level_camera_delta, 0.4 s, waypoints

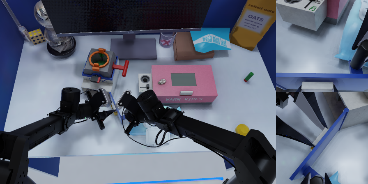R -26 771 316, -61 70 37, 51 0 86, 17. L -90 796 346, 78 50 37, 42 1 -91, 33. Camera 851, 2 89 46, 100 -2 0

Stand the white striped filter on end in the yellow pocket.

R500500500500500500485 L500506499500501499488
